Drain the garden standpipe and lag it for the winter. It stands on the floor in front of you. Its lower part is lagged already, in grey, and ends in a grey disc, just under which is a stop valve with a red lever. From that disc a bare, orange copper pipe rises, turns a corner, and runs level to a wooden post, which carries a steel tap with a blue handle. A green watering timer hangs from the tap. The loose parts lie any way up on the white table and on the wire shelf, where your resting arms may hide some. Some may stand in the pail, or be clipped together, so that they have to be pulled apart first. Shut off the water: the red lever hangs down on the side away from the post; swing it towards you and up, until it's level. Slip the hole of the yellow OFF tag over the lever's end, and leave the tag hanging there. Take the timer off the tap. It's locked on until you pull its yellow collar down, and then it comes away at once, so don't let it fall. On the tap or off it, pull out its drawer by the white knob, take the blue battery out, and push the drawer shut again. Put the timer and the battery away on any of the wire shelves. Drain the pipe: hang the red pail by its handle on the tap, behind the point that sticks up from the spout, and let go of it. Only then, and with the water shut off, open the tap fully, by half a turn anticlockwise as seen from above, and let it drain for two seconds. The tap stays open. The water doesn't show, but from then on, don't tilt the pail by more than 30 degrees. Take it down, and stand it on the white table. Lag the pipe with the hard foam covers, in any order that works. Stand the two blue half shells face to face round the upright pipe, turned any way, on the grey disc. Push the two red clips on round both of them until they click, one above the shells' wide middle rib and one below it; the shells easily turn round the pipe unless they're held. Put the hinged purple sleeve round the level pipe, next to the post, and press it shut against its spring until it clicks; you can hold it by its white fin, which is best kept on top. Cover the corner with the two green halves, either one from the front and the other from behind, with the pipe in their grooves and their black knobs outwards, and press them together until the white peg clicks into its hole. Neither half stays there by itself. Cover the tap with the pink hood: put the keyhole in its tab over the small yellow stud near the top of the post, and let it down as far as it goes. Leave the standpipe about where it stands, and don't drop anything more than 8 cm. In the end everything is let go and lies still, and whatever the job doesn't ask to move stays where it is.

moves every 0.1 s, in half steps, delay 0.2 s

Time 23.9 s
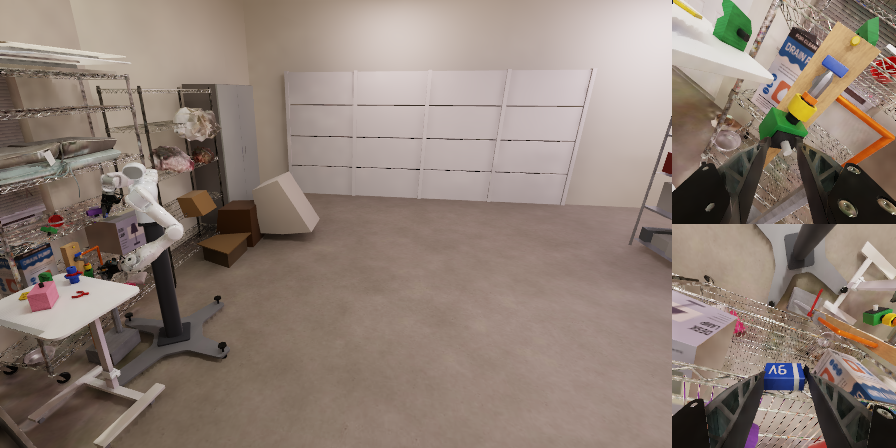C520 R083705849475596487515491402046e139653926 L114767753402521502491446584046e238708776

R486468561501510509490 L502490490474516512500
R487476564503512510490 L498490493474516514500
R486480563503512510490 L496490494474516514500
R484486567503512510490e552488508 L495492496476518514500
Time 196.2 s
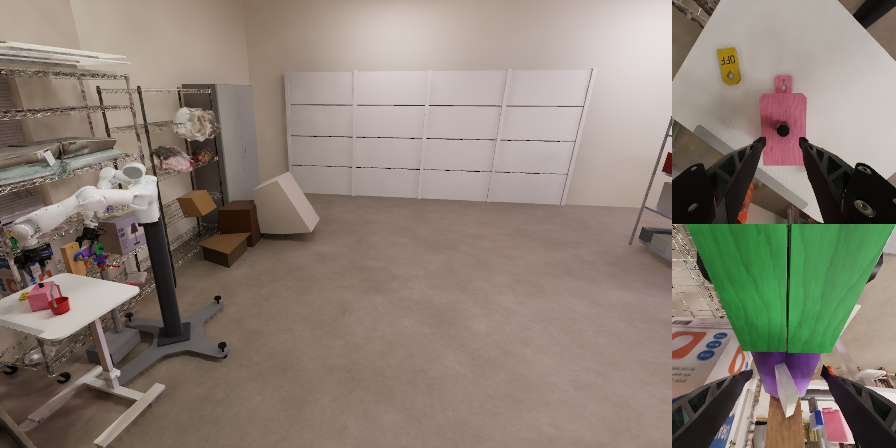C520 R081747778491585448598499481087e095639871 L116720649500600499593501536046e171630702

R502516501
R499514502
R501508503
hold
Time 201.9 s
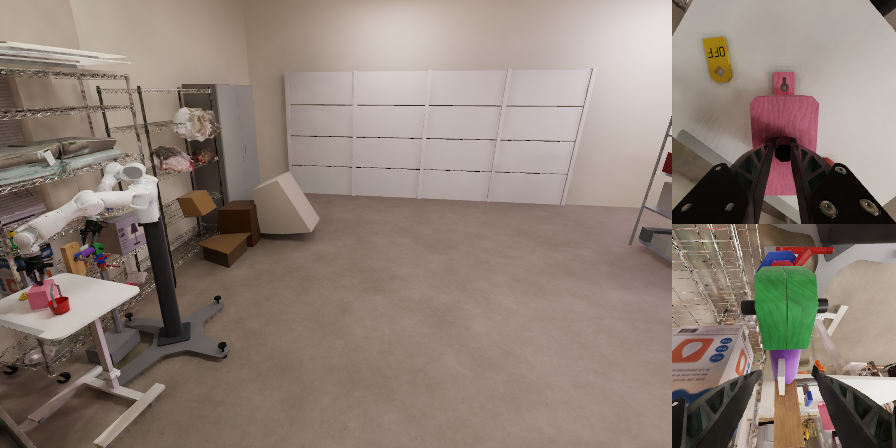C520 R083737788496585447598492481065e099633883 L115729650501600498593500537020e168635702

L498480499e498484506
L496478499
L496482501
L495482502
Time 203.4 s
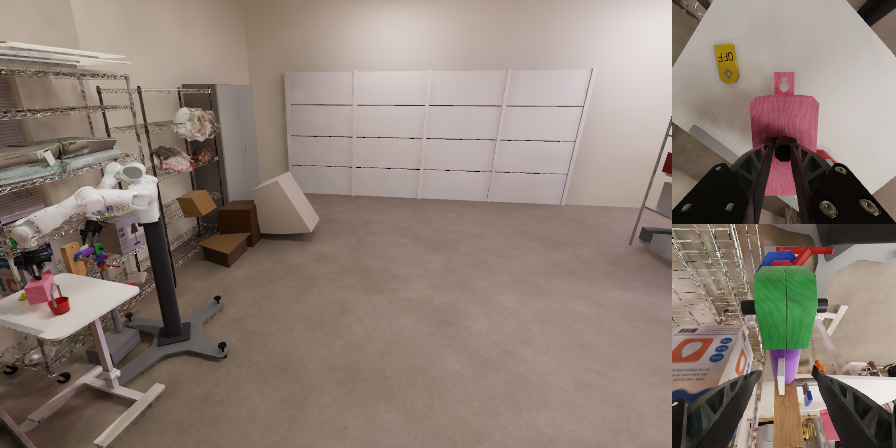C520 R083737788496585447598492481065e099633883 L115722650501600498593500537020e169631702

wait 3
L504496529513496505490
L509492557528492510490
L513492569533492514490
L511494570532492516490
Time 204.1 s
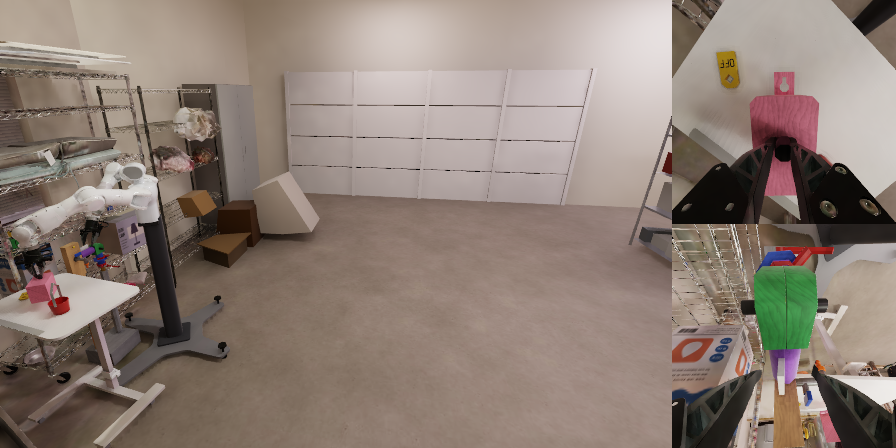C520 R083737788496585447598492481065e099633883 L116721655497600508592499540020e173630701

L510494572534492517490
L510494572534494519490
L510494572532494518490
L512496572532494518490
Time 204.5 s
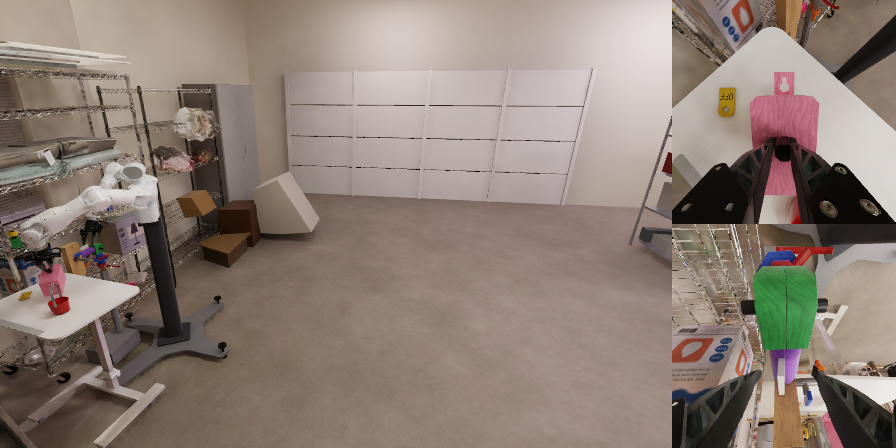C520 R083737788496585447598492481065e099633883 L118720667486595527590500544020e183629698

L512496572532494518490
L512498572532494518490
L513500571532494518490
L514502571532494516490
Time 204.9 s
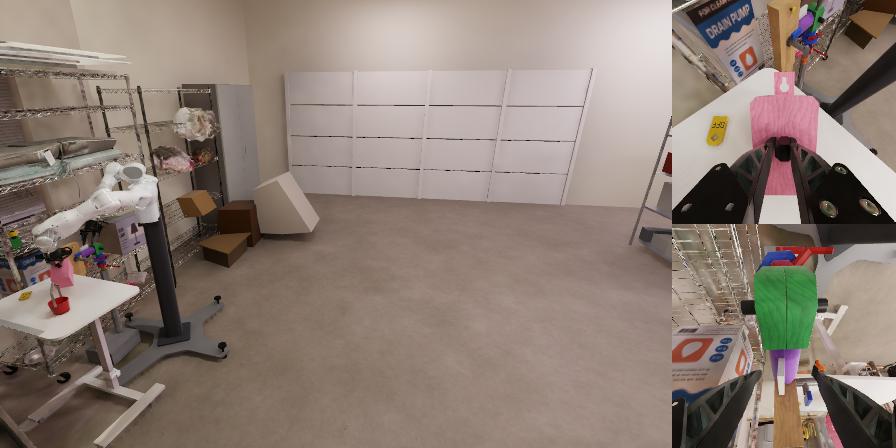C520 R083737788496585447598492481065e099633883 L121719683471582549587502549020e197633696

L517504570531494515490
L517504570528494517490
L517504570528492517490
L517504570528492517490
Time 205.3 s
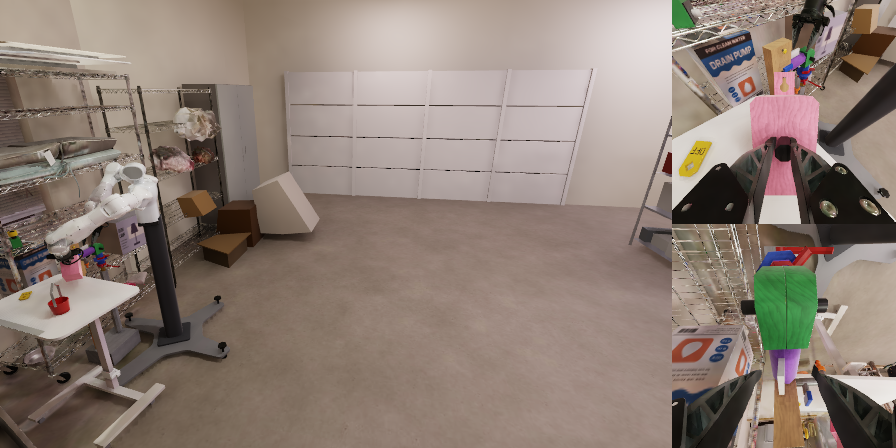C520 R083737788496585447598492481065e099633883 L124720697459566563584501554020e210641695

L520506569528492517490
L520506567526492516490
L520508567524490515490
L521508565524488517490
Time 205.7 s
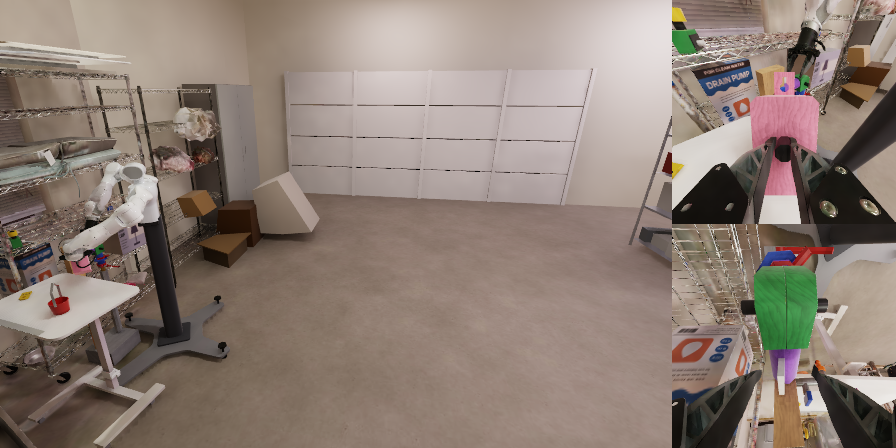C520 R083737788496585447598492481065e099633883 L129722710449548571581499559020e224654699

L525512565522486515490
L525514560519486511490
L526520558516486510490
L526524556514484507490
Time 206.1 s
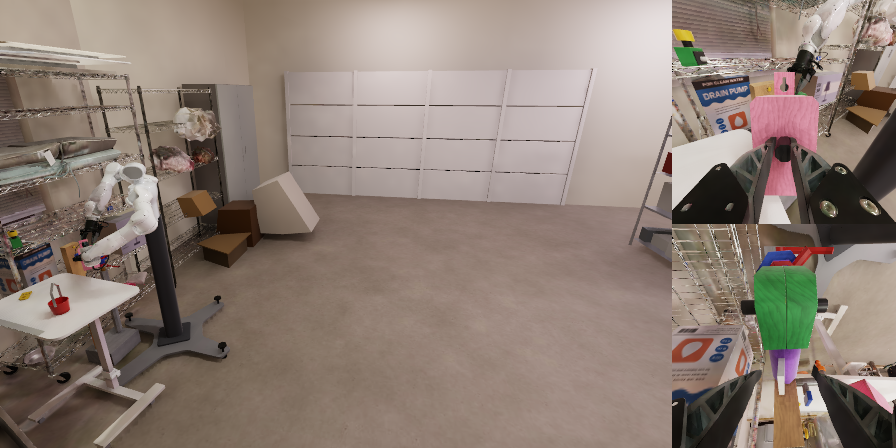C520 R083737788496585447598492481065e099633883 L134725723437531571575498566020e237666707

L529530553514480507490
L529536549512478509490
L525542541507472509490e552536574
L519544535503466510490e551538582
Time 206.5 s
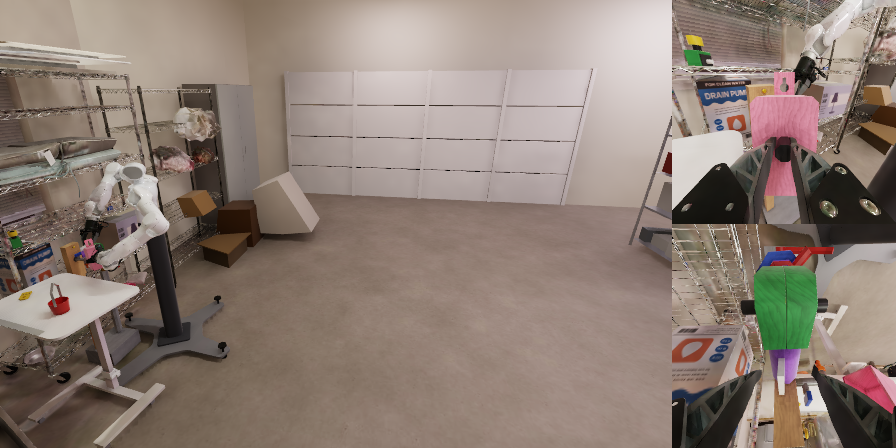C520 R083737788496585447598492481065e099633883 L139731733426522564564496576020e247672718

L508546535503464510490
L499546538503466510490
L484534537503468514490
L474524535504468518490
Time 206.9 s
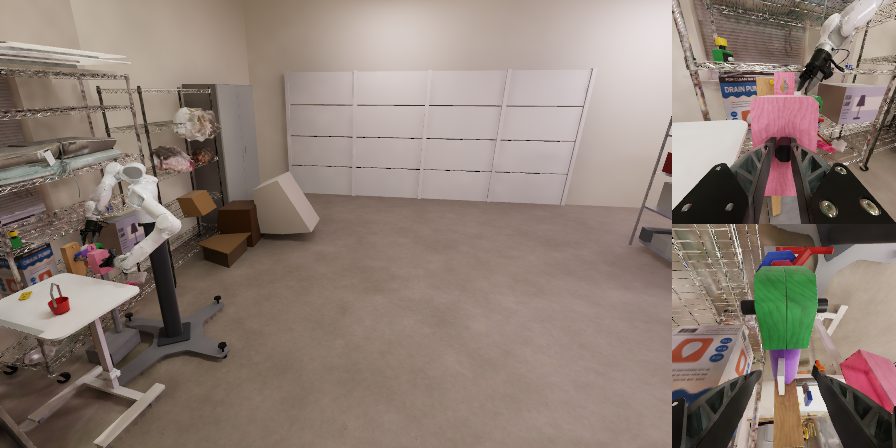C520 R083737788496585447598492481065e099633883 L141742739411516543543499590020e254680734

L464514534506470519490
L458506534506472519490
L446498525503482514490
L438496518504492506490
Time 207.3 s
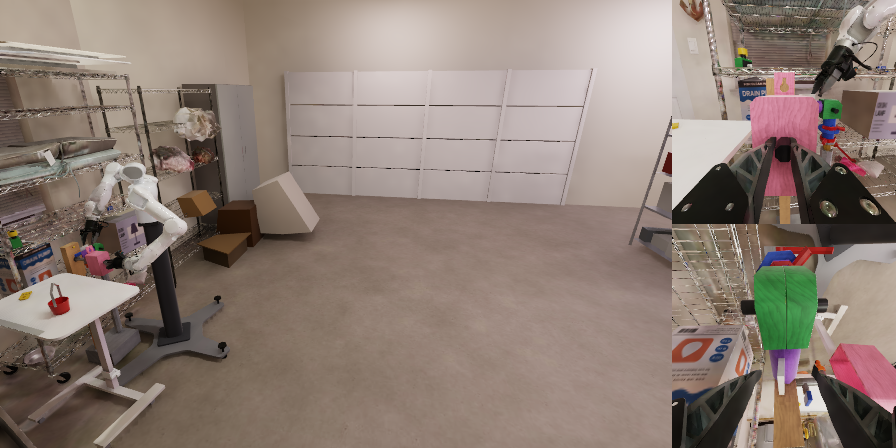C520 R083737788496585447598492481065e099633883 L135746746403503522522502597020e254691749

L438494512
L448494513
L458494510
L476496506
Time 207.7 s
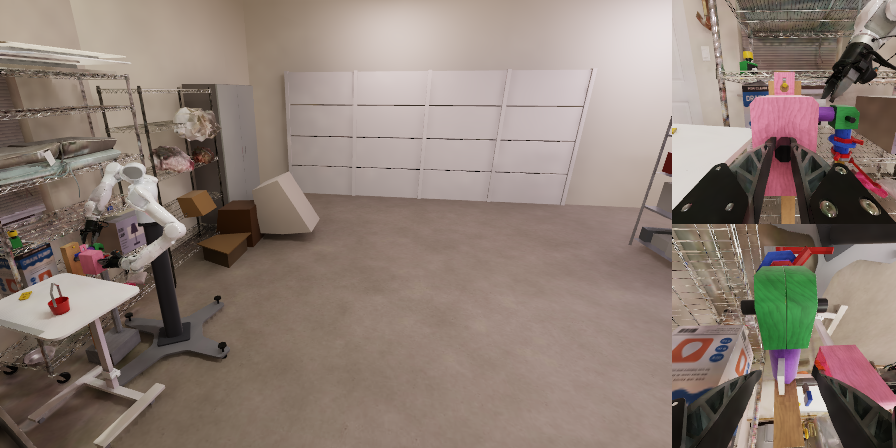C520 R083737788496585447598492481065e099633883 L123746749402501519519501598020e249698754

L481496506
L479500505
L477496504
L482498504
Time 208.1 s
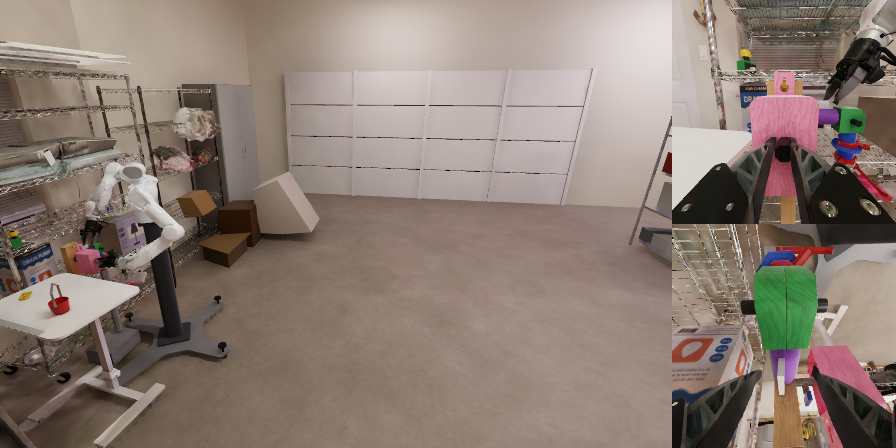C520 R083737788496585447598492481065e099633883 L119745749402500519519501598020e247701754

L483498505
L485498505
L485498505
L486498503
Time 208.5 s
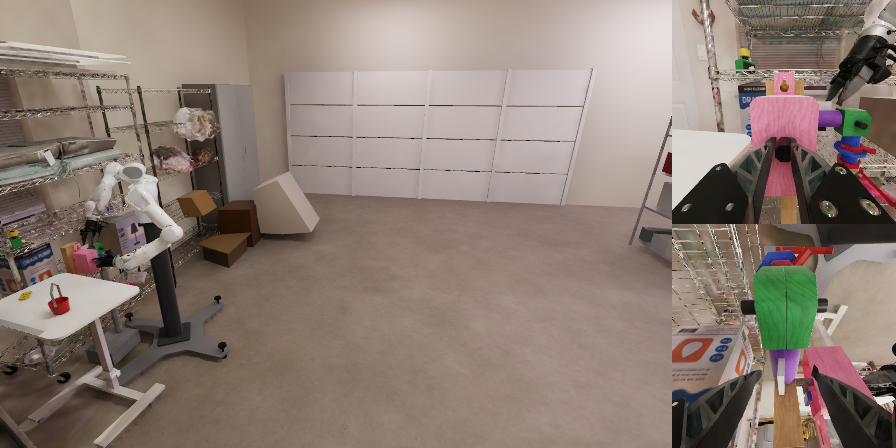C520 R083737788496585447598492481065e099633883 L115745750402500519519501598020e244703754

L490498503
hold
hold
hold
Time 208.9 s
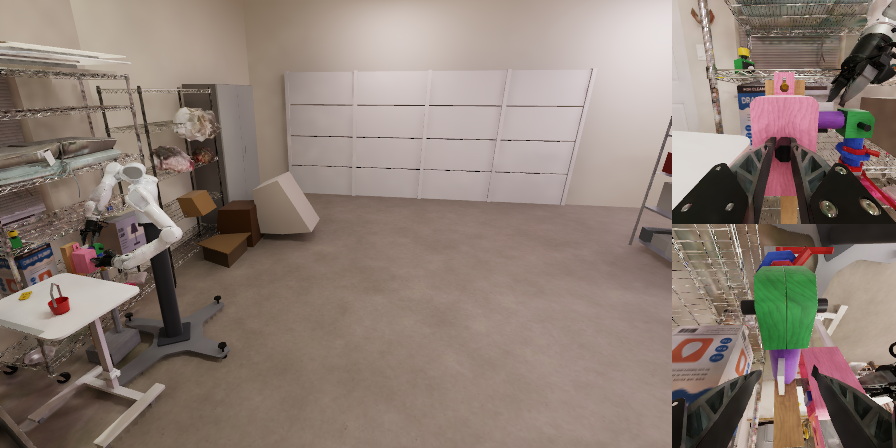C520 R083737788496585447598492481065e099633883 L113745750402500519519501598020e243704755

hold
L492494504
L483490505
L479488505
L479492505
L479496505
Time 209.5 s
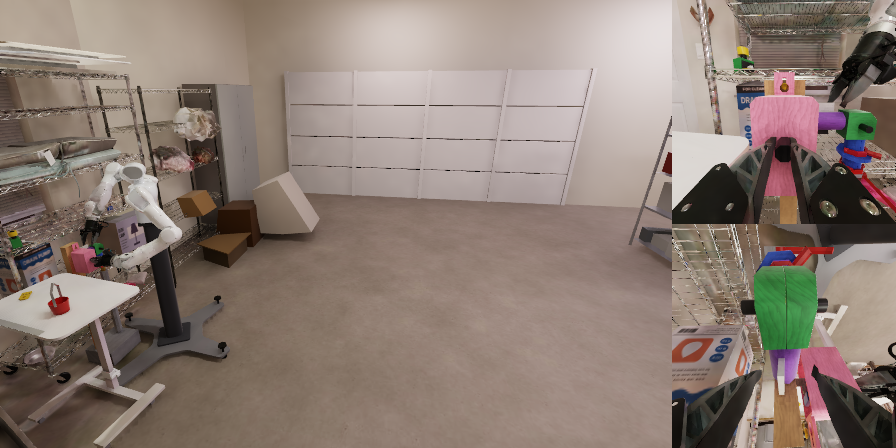C520 R083737788496585447598492481065e099633883 L111744751402500519519501598020e242705755

L479498505
L488500504
L496500501
L500508500
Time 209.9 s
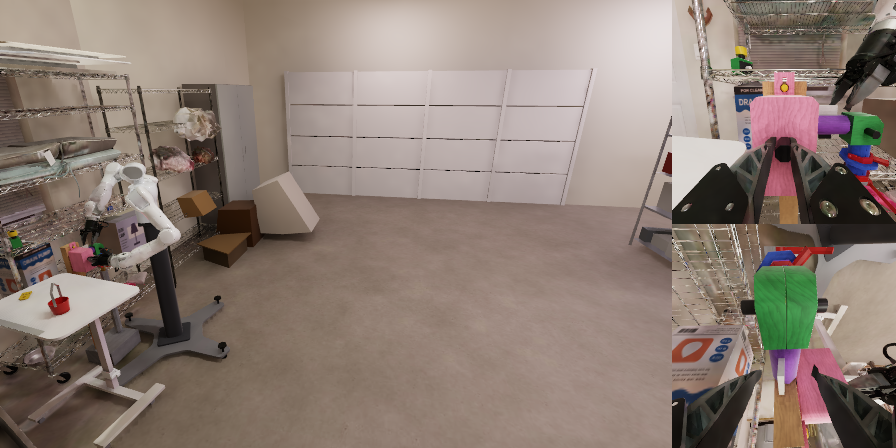C520 R083737788496585447598492481065e099633883 L107744752402500519519501598020e240706755

L500514500
L499516502
L499514502
L500514500
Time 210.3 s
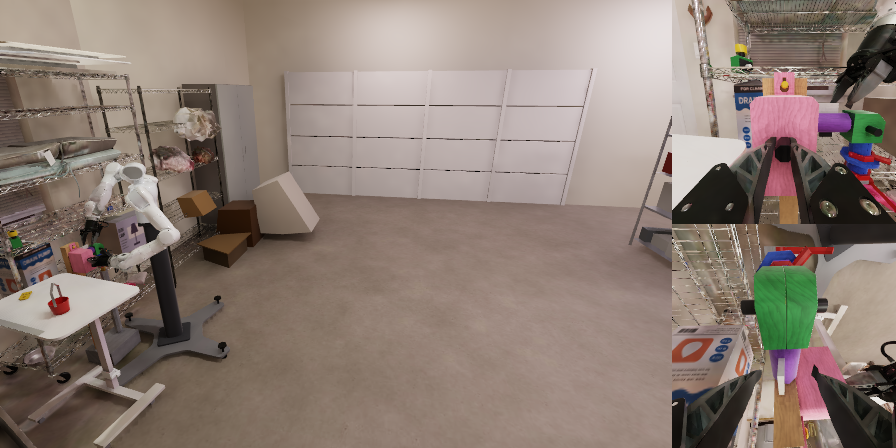C520 R083737788496585447598492481065e099633883 L107746752402500519519501598020e239707755

L500514500
L500510500
L500504500
hold
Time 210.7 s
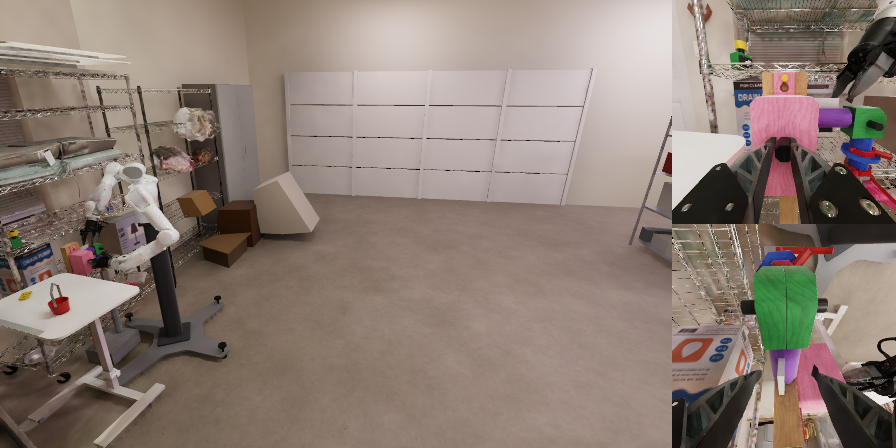C520 R083737788496585447598492481065e099633883 L107748752402500519519501598020e238708755

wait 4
L502502501501500498521
L502502501501500498521
L502500501500500500516
hold
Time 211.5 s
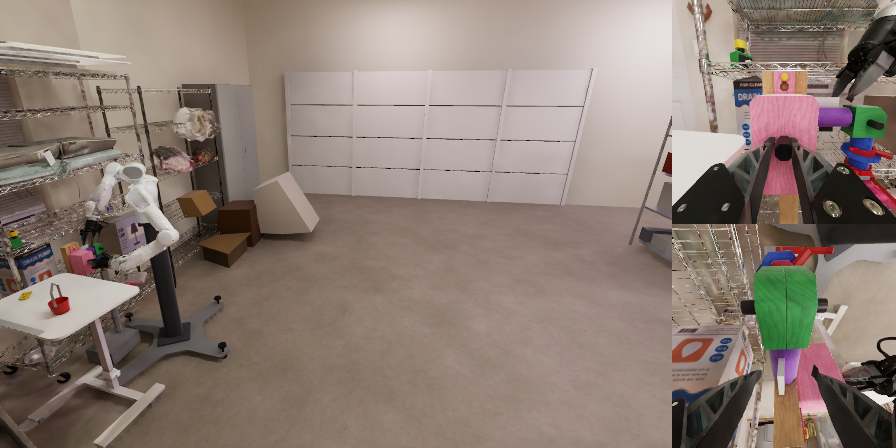C520 R083737788496585447598492481065e099633883 L107749752402501519519500598037e238708755

hold
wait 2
L511498498
L525498494
L547500487
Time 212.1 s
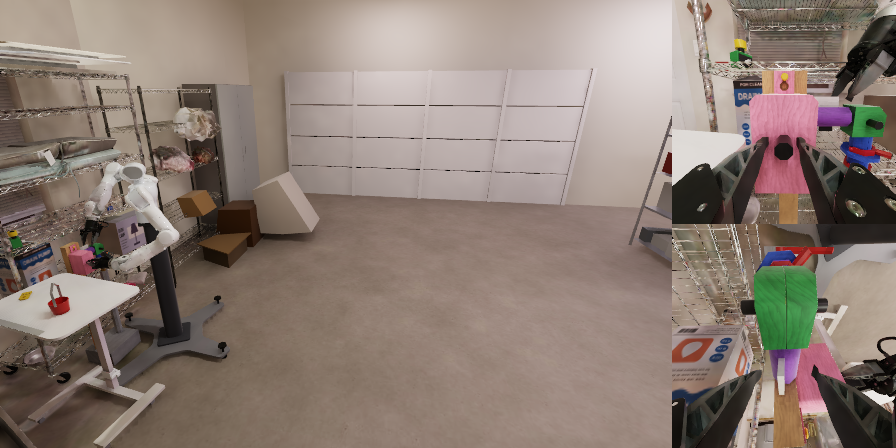C520 R083737788496585447598492481065e099633883 L108749752402500519519500598039e239707755

L561500484
L542496462501502492500
L517490442503502486500
L495484432505500487500
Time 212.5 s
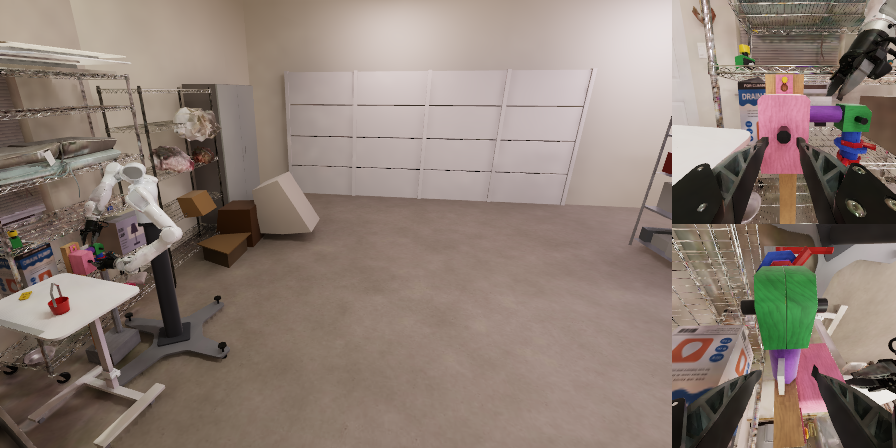C520 R083737788496585447598492481065e099633883 L117749748402503519519499598039e244703753

L485492435506498483500
L477494434506496483500
L473494435506496483500
L470498436504496482500
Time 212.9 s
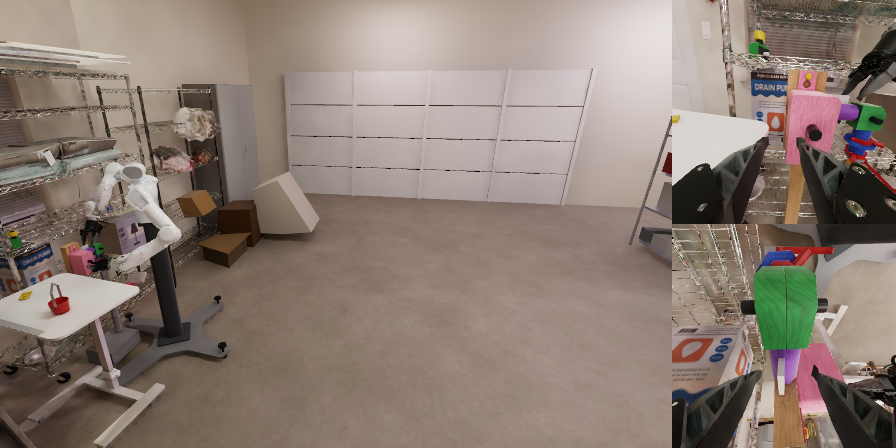C520 R083737788496585447598492481065e099633883 L116748736403512519518492598039e245700746

L466498436502494482500
L465500438502492482529
L463500438502492482529
L463502438501490479536
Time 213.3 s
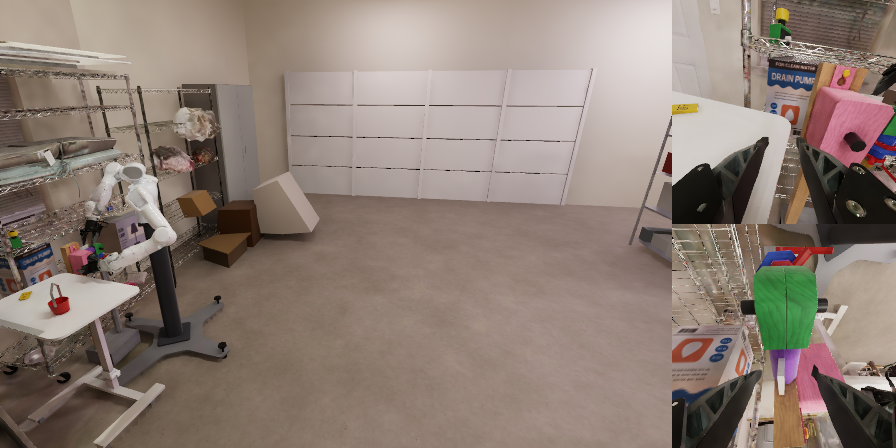C520 R083737788496585447598492481065e099633883 L109748722405527515511486598051e239700737

L461504437499488478522
L461502439499488478511
L463504439500488477500
L464502440498486476500
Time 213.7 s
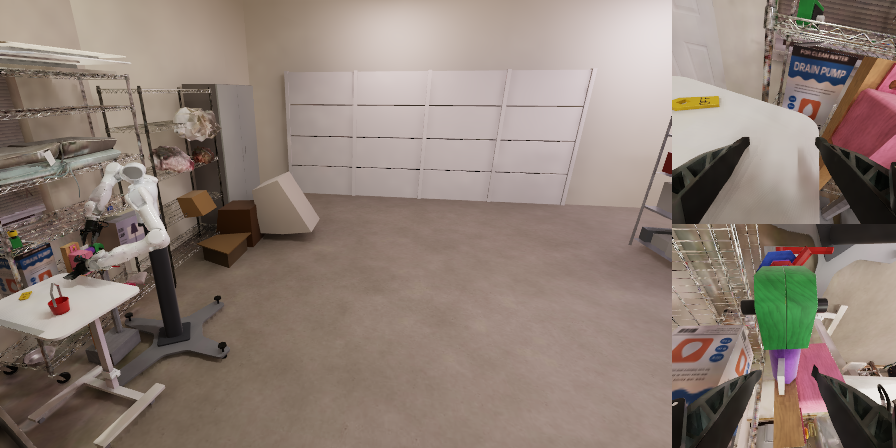C520 R083737788496585447598492481065e099633883 L101749709410542508501484599087e232702731

L465502438498486476500e442514479
L465500438498484476500e437514481
L466500435497482473500
L467498439497482473500
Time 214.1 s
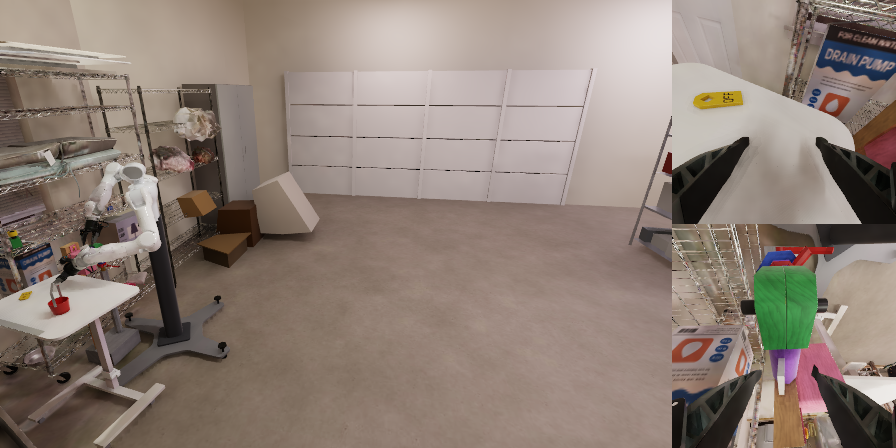C520 R083737788496585447598492481065e099633883 L095750698418557499489486598087e222704726

L470496436494482475500
L474498442496482477500
L481500448497484480500
L485500460497488484500e455484477
